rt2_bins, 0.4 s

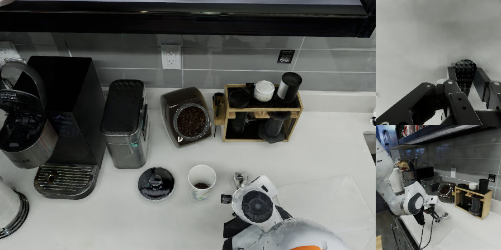R 517 19 17, 44 -1 -90, 1 100 0, 27. Camera 84 144 972, 60 7 -79, 11 -99 0

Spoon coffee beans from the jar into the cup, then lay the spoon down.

0 128 128 189 124 149 149 255
